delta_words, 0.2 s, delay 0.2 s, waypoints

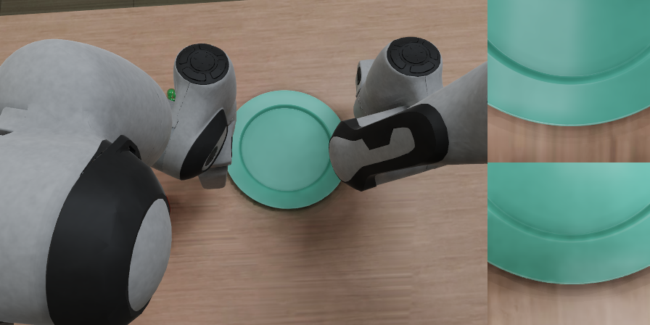R 223 858 343, 0 100 -1, -1 1 100, 78. L -57 856 331, -1 100 -1, 7 -1 -100, 78. Camera 915, 0 95 32, 100 0 0

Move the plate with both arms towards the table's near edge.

R left 1 down 9 away 4 ccw 1 L right 3 down 11 away 4 cw 1
